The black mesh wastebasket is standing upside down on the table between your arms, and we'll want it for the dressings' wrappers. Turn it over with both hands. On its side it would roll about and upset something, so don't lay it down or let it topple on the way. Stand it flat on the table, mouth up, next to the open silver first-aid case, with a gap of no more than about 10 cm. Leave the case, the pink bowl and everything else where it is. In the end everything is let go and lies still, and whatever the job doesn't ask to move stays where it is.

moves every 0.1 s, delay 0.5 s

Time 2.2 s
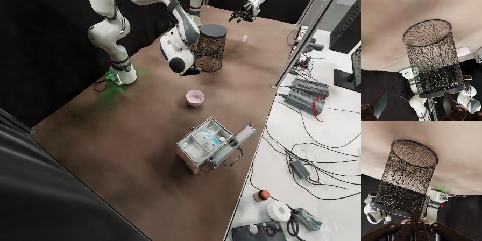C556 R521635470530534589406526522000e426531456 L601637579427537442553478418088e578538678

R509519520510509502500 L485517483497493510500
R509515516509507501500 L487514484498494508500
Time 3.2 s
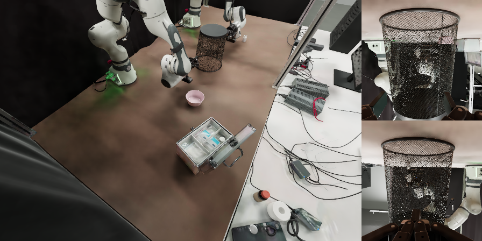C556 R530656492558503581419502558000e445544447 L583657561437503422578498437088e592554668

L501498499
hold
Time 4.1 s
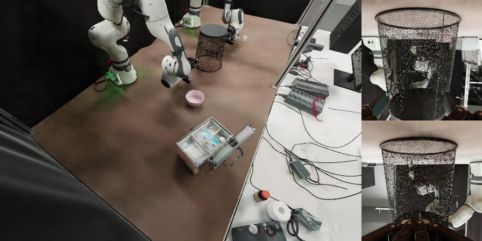C556 R532658494561500579421500561000e447546447 L581658559439500421579500439088e593556667

R509502514 L490503487
R504500503 L499501495
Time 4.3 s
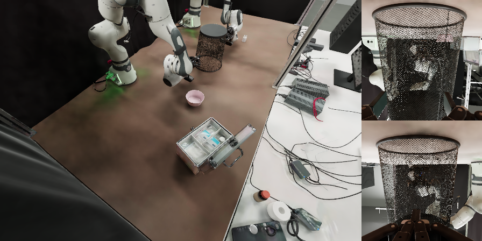C556 R535659499561500580420500561000e449547448 L576658554439500421579500439088e593557665

R502500501 L500501498
R502500502 L499501497
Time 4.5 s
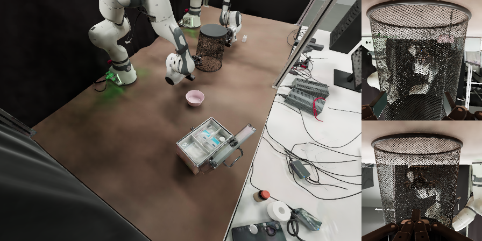C556 R538659503561500579421500561000e451548450 L574659550439500421579500439088e592558662

R502501503 L498501497
R502501502 L499501497
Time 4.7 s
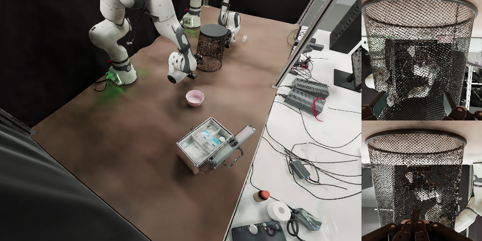C556 R540660507560500580420500560000e452549451 L571659546439500421579501439088e592559661

R502501503 L498501497
R504501505 L496501494
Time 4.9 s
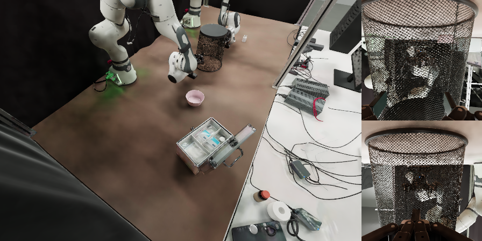C556 R541660507561500579421500561000e453549451 L571659546439500421579501439088e591559660

R506501508 L495501492
R507500510 L493501490
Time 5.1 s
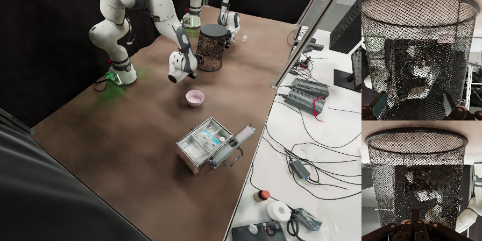C556 R541659507561500579421500561000e453549451 L570659546439500421579501439088e591559660

R508500513 L490500488
R507496514 L490495488
R506492514 L489490489
R505483514 L489480489
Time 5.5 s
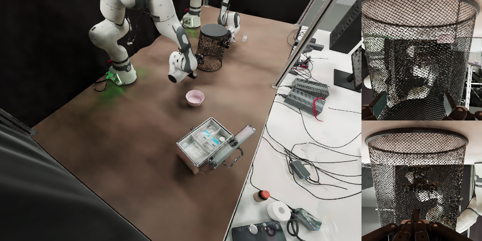C556 R542660507561500579421500561000e453550451 L570659545439500420580501439088e591559660

R505473515 L488471490
R505468515 L488469490
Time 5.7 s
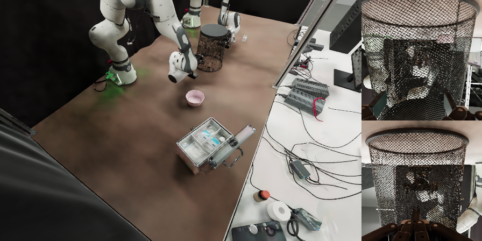C556 R542660507562500579421500562000e453550451 L571659545440500420580501440088e591559660

R504469516 L488471491
R504476516 L488478490
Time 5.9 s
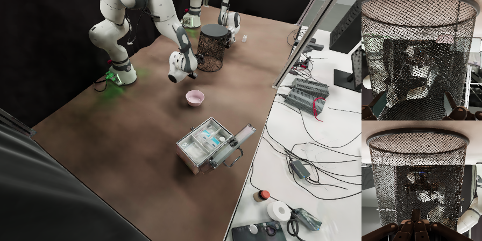C556 R542660507562501578422500562000e452549451 L571659545440500420580500440089e591559660

R504480516 L488482490
R505488515 L488490490
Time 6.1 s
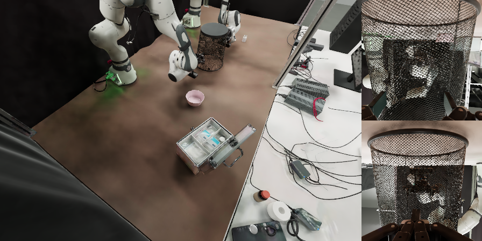C556 R543657507562501578422500562000e451547452 L571655545440501420580500440089e589556661

R504492515 L488494490
R504494516 L488497490
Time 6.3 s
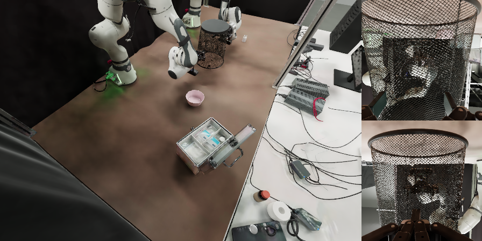C556 R543651507562501578422500562000e447544454 L571649545440501420580500440089e587552663

R505494515 L488496490
R505494515 L489496490
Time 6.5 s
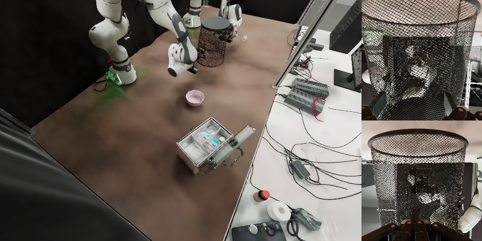C556 R543648507562502578422500562000e444541455 L571646545440501420580500440089e585550665

R505494515 L489496490
R505494515 L489496490
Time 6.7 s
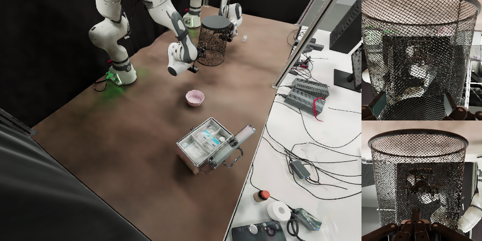C556 R543647507562501578422500562000e444540456 L571645545440501420580500440089e585549665

R505494515 L489496490
R505489514498498495500 L489492489497501496500
R506485513495498491500 L490487488494500493500
R506482510491497487500 L490484486490500488500
R505484508489497484500 L490486484487500485500
R506486505485497479500 L491489481484500480500
R507487504483497475500 L493490479481500476500
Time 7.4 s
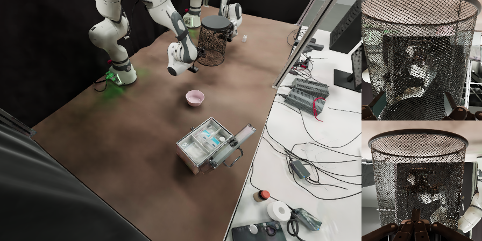C556 R543647507562502578422501562000e443540456 L571645545440501420580499440089e584549665

R508489502482496474500 L493491477480499475500
R507490502482495473500 L494492476480499475500
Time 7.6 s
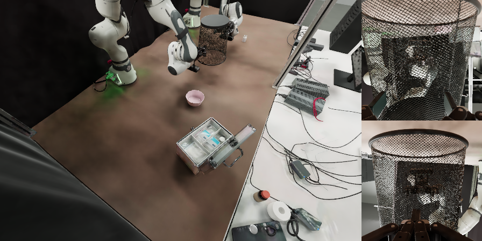C556 R543644506562501578422510562000e442539457 L571642544440501420580490440089e583547665

R508492500482496474500 L495494474480499475500
R508494499482496474500 L496494472480499474500
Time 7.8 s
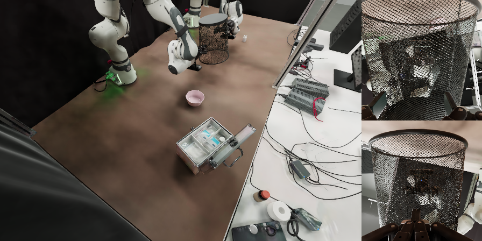C556 R544642504562502578424527559000e441538457 L572640543441501420577474442089e582547666

R509496498482496474500 L496494471480499474500
R509496497482495474500 L496493471481499475500
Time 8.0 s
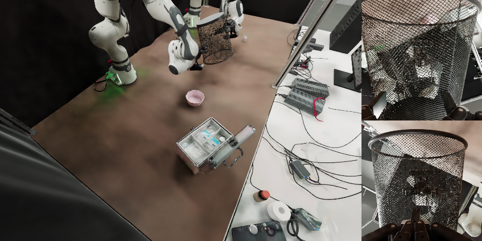C556 R545641502562502579431549553000e440538457 L572639541441501419570452448089e582547665

R510497496482495474500 L496493470481499475500
R510497496481495474500 L495494470481499474500
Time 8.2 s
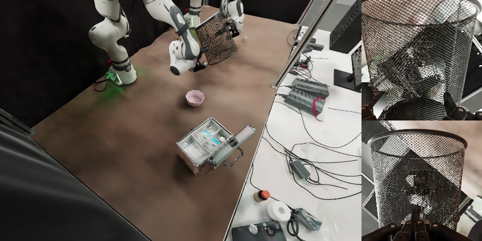C556 R546639499561502579441568544000e440538456 L573638538442501419560432457089e582547664

R510498495481495474500 L496494469482500474500
R510498495481495475500 L495494469483500473500
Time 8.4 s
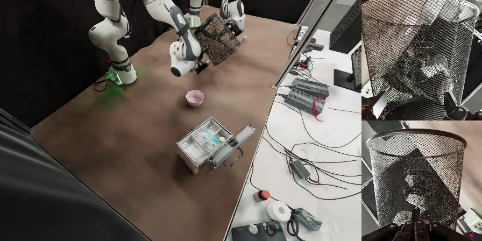C556 R547639495561502579456584532000e441539455 L574638535443501418544416468089e582548663

R510499495481494475500 L495496470483500473500
R510499496481494475500 L494498471483500473500
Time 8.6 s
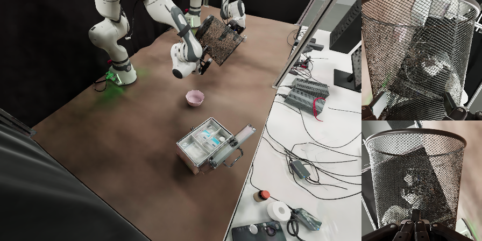C556 R549638491560501580473594519000e442540454 L575637531444502417527406480089e582549661

R511501496481494475500 L494501472484501472500
R511502496481494474500 L494503471485501472500
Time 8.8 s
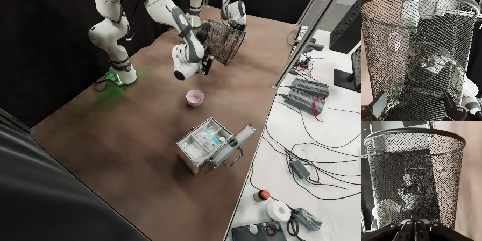C556 R550638487559502581491600504000e442541452 L576637527445502417507401493089e582550659

R511503497481494474500 L494506473486502472500
R511503498481493474500 L494508474486502471500
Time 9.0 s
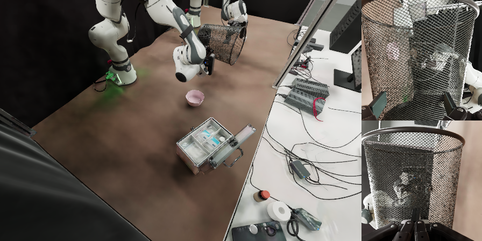C556 R552638482558504582510599488000e443542451 L578636522446504416486401505089e581551658

R510503500481493475500 L494510476486503471500
R509503501482493475500 L495510476486502471500
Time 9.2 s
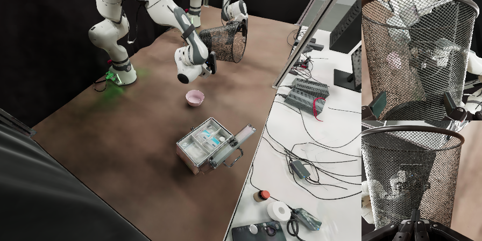C556 R553639478556506582528592474000e444543450 L579637519447505416466407516089e581552656

R508505504483493474500 L495512478486503471500
R507508506483492474500 L495514479486503471500
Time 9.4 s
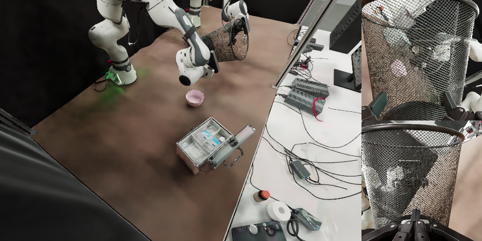C556 R555641474555509583545580461000e445544449 L580637515448507415447419526089e580554654

R506509508485492478500 L495515481488503475500
R506509509487493482500 L495514482490503480500
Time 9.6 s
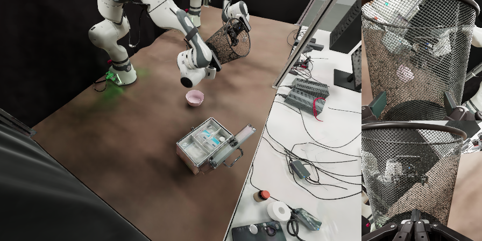C556 R556642470554511583560564452000e446546447 L580639511448509415432435535089e580555652

R505510512491494487500 L494513485493502485500
R505511514494495490500 L493511486495502489500
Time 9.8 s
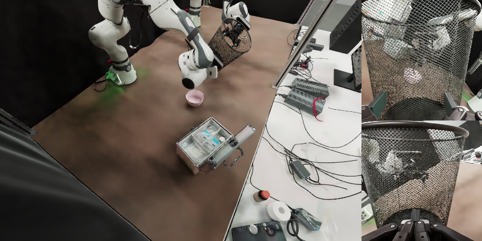C556 R557644467554514583572543446000e447547446 L581641509448512415421456542089e580557650

R504511516498496495500 L491511489497501494500
R504511516 L491511489
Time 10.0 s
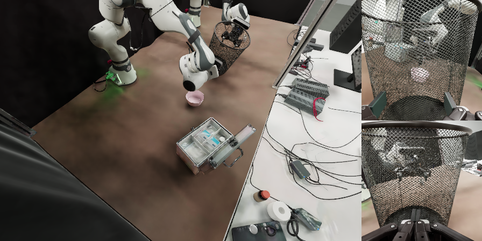C556 R558647465553515583580522445000e449549445 L582644507449514415415477547089e580559648

R504504517 L491506490
R505498517 L491498490
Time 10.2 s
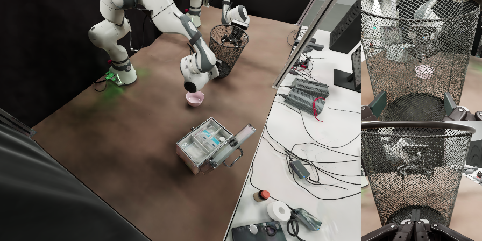C556 R559649463553517583584507446000e450550444 L582648505450516415414492550089e580561646

R504494517 L491493490
R504495517 L490494490
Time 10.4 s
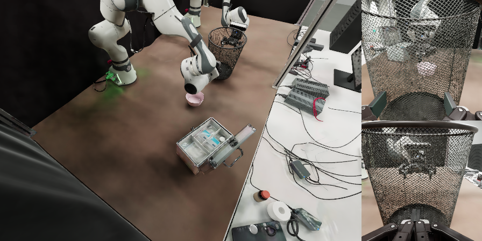C556 R559653463552518583585500447000e451552443 L583651505450518415414499551089e580563645

R503496517 L490496490
R503496517 L490496490
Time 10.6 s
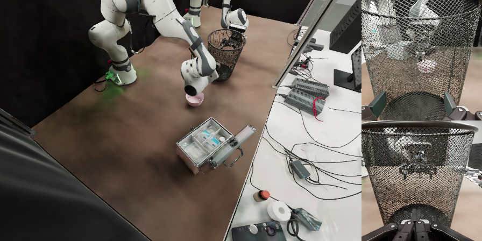C556 R559656463552518583585500447000e452553443 L583654505450518415414500551089e580564644

R503496517 L490496490
R503496517 L490496490
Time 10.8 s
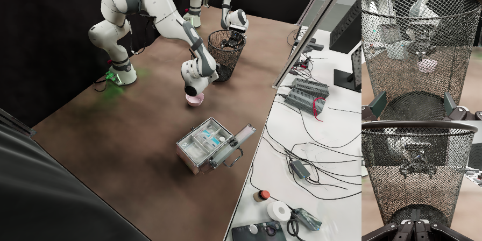C556 R559656463552518583585499447000e453554443 L583654505450518415414500551089e581565644

R503499517 L490499490
R503502517 L490502490
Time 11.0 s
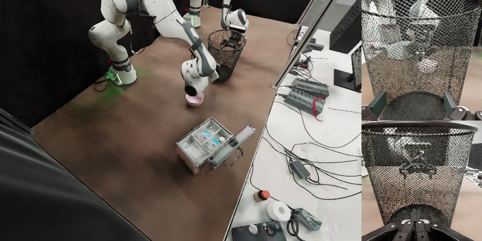C556 R559656463552518583585499447000e453554443 L583654505450518415414500551089e581565644

R504503517 L490503490
R504503517 L491502490
R505502517 L491501490
R504502517 L491501490
R505503516 L491502489
R505503516 L491502489
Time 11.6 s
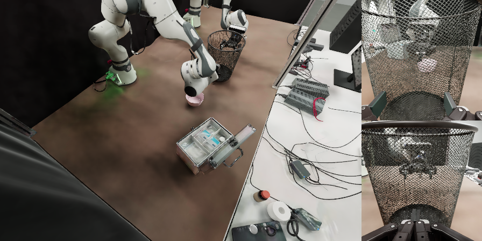C556 R558657463552518584585500447000e453554442 L583656505450518415414500551089e581565644

R504501516 L491500490
R504503517 L490501490
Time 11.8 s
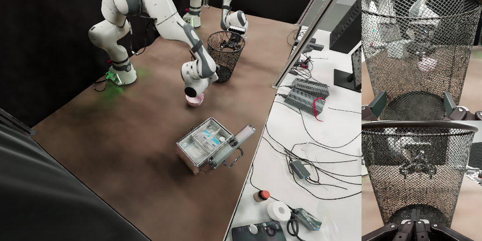C556 R559658463552518584585500447000e454555442 L583657505450518415414500551089e581566643

R500500500500500500500 L500500500500500500500
hold
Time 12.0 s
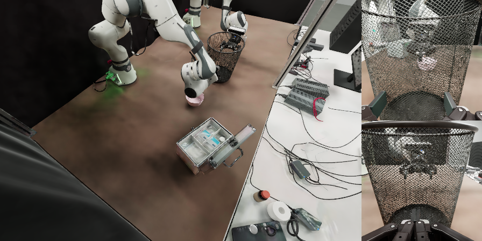C556 R559659463552518584585500447000e454556442 L583658505450518415414500551089e581567643

hold
hold
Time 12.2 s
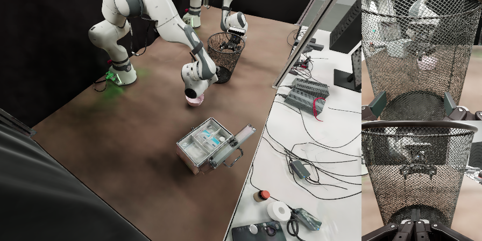C556 R559660463552518584585500448000e454556441 L583659505450518415414500551089e582567643

R499501500 L499500501
R498501499 L500501502
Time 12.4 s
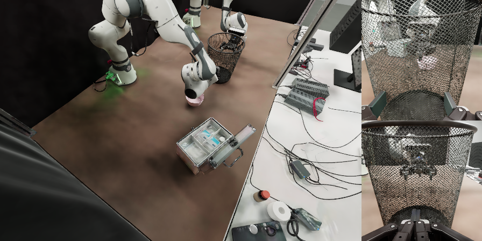C556 R559660463552518584585500448000e455557441 L583659505450518415414500551089e582568643

R494501492497499501540 L504500509
R491500486495499502540 L509500514
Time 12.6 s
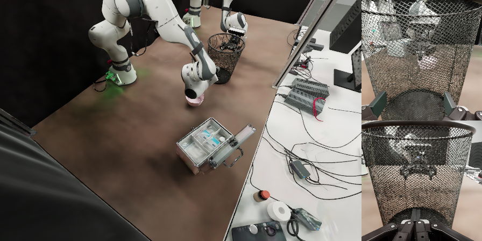C556 R559660463552518584585500447000e455557441 L583659505450518415414500551088e582568643

R486488481490499504540 L513495522
R483477483486498506540 L514491524
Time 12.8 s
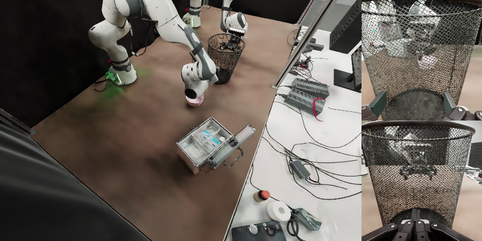C556 R559660463552518584585500447000e455557441 L583659505450518415414500551088e582568643

R485478488488498505533 L509492519
R487477495490498505524 L508490516
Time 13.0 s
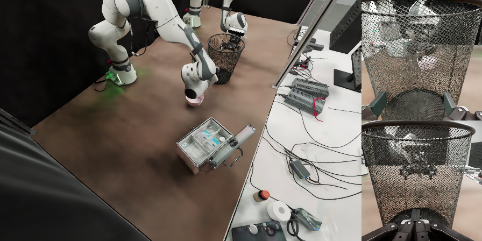C556 R558660462552518584585499448001e454556441 L583659505450518415414500551088e582567643

R485480498490499505514 L507490515
R484469497487499505505 L510486518
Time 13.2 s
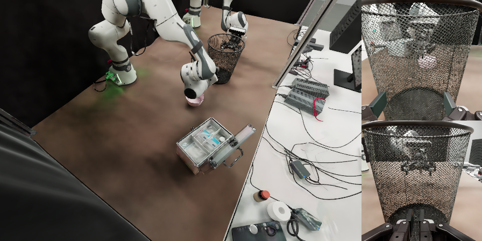C556 R557660459551523583586498448016e453554442 L585659508450518415414499550088e582566645

R489474499491499503500 L507490513
R489481503492499504500 L504492510
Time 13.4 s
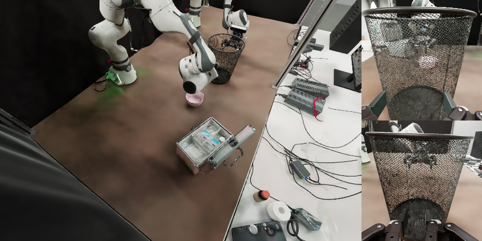C556 R554654455549533581586496450035e448548445 L588657513450518415414500550088e583563647

R488483505491498505500 L504491509
R487467508487498505500 L507485513
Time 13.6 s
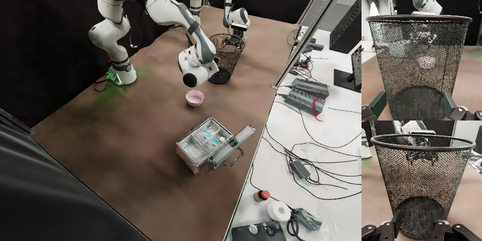C556 R551651455547540579587496451052e444543449 L589655515450518415414500551088e583561649

R490473507491499503500 L506489511
R490484508492500504500 L503493508
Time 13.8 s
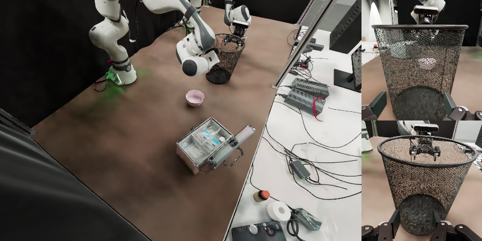C556 R549642454545548575587493452054e438538453 L591652519450517415414500550088e583558652

R491485512491499505500 L502493506
R491470519487499505500 L504488508
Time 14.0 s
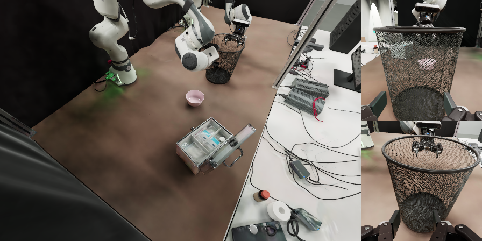C556 R547640455543552574588493453054e434535456 L592650520450517415414500551088e582556653

R493476514491499503500 L504491507
R493488513492499504500 L502496505
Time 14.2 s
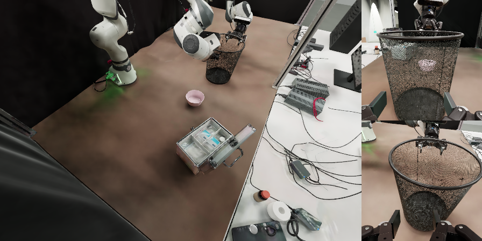C556 R545632457541560569589491455054e428531460 L593647522450517415414500550088e582554655

R496492516491499505500 L501498503
R498483523489499504500 L502495504
